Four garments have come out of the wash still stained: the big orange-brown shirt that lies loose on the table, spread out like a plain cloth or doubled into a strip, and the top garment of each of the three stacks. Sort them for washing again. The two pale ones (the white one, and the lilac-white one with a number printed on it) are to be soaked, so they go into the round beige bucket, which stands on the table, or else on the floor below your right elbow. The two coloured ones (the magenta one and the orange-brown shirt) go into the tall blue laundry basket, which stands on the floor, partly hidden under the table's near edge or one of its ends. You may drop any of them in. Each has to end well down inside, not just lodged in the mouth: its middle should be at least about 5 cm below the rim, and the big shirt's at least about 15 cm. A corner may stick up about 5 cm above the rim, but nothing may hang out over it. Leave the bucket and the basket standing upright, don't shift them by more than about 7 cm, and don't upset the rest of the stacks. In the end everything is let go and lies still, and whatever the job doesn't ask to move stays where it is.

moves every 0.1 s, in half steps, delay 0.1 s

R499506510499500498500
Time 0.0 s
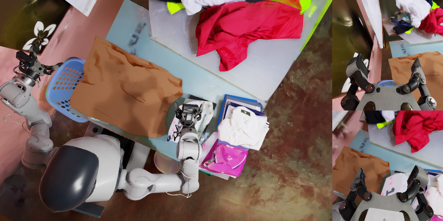C596 R530764234505558582599505491121e532779124 L371759292557527577580501440121e322807201

R496512518498502496500
R492528536493504492500e519450497
R488540550492502489500e520448512
R497530529491502491500
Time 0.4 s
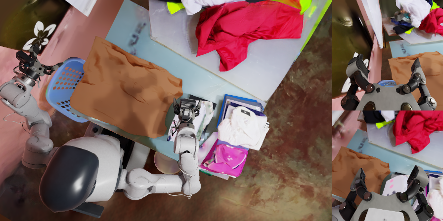C596 R528768240508559580599501489121e533775126 L371759292557527577580501440121e322807201

R497532524491500491483
R496548530488498486483
R488552529487498489489e502498533
R493552504486494492486e505484502
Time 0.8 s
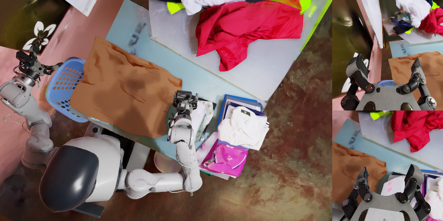C596 R527777246513565575599492489105e535773130 L371759292557527577580501440121e322807201

R506558481483490489487
R512562471480490488492
R514556458484484491486
R521548446489480492487
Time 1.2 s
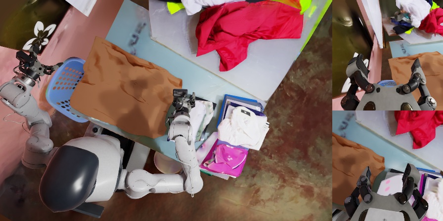C596 R528788243512572569599484499089e535770127 L371759292557527577580501440121e322807201

R523532454493488495492
R520518466495492498486
R513506477501490502487
R516502482500494500479
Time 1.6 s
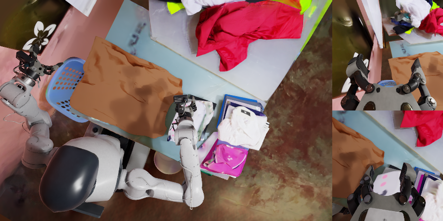C596 R530793236506573568598483510071e535759116 L371759292557527577580501440121e322807201

R516502482497496499485
R510494476500492504480
R515490460498488508487
R520498437487492505493
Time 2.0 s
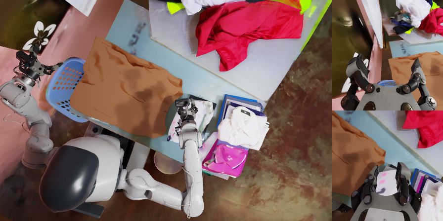C596 R531792232498573569598486517046e534748110 L371759292557527577580501440121e322807201

R519502426479496503500
R515502426479496503500e474450469
R511508428479498503500
R509514429478502501500
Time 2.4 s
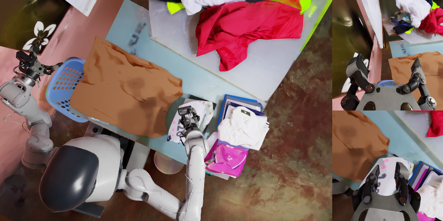C596 R532793218492581557597493523042e529734103 L371759292557527577580501440121e322807201

R505514434478502501500
R501508456485500501500
R502512470489500501500
R500518470489500501500
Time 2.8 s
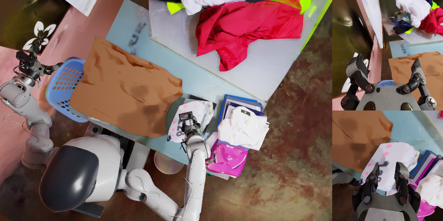C596 R533796206492588546597497524042e525728100 L371759292557527577580501440121e322807201

R500518470489500501500
R498514476491500500500
R498512480494502501500
R498514488494500501500
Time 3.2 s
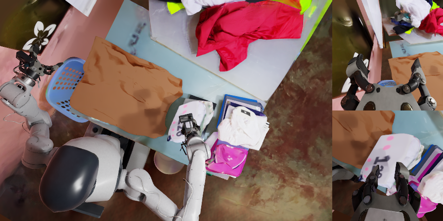C596 R533799201491591541597499523042e524727099 L371759292557527577580501440121e322807201

R498514492
R497514495
R499514494
R501514493498500501500
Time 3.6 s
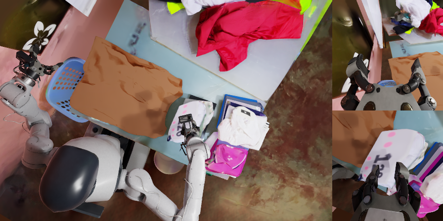C596 R533801200491592539597500523042e524726099 L371759292557527577580501440121e322807201

R500510496
R499504498
hold
hold
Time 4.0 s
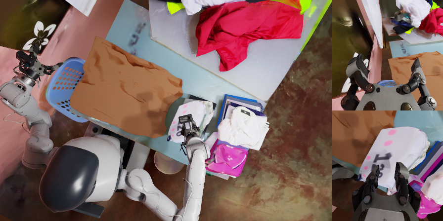C596 R533803199491592539597500523042e524726099 L371759292557527577580501440121e322807201

hold
R499508498498502501500
R499512498
R500512500
R500512500
R500514500
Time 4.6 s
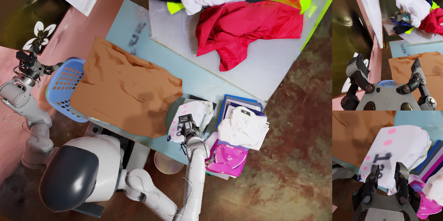C596 R533804199491592538597500523042e524727100 L371759292557527577580501440121e322807201

R500512500
R499512498497502499500
R500514500
R498512501
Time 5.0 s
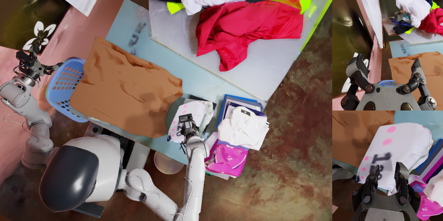C596 R533807199491592537598500522042e525727100 L371759292557527577580501440121e322807201

R498510501
R500512500
R499516498
R499516498
